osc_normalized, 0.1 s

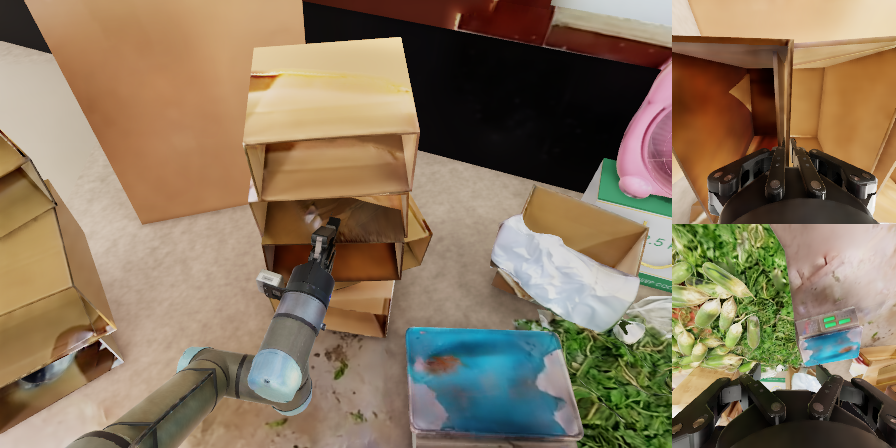R 377 -362 427, 47 -1 -88, -1 100 -2, 87. L 664 256 392, 100 7 -1, 1 0 100, 10. Camera 144 42 1092, 58 24 -78, 35 -94 -2

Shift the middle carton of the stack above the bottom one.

[0.000, 0.000, 0.000, 0.000, 0.000, 0.000, -0.99, 0.000, 0.000, 0.000, 0.000, 0.000, 0.000, 0.99]
